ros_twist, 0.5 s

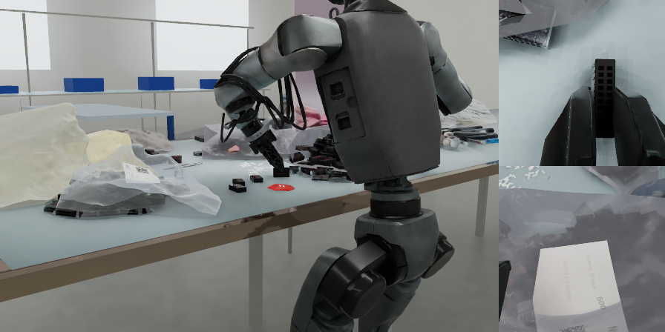R 243 -272 184, 73 33 -60, 40 -92 -2, 82. L 272 -35 24, -28 -51 -81, -88 47 1, 10. Camera -640 752 242, 78 -60 -18, -61 -79 0

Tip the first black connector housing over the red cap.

right_twist: {linear: {x: 0.000, y: 0.000, z: 0.000}, angular: {x: 0.00, y: 0.00, z: 0.00}}
right_gripper: {position: 0.082}
left_twist: {linear: {x: -0.015, y: 0.010, z: 0.027}, angular: {x: -0.01, y: 0.18, z: 0.21}}
left_gripper: {position: 0.005}
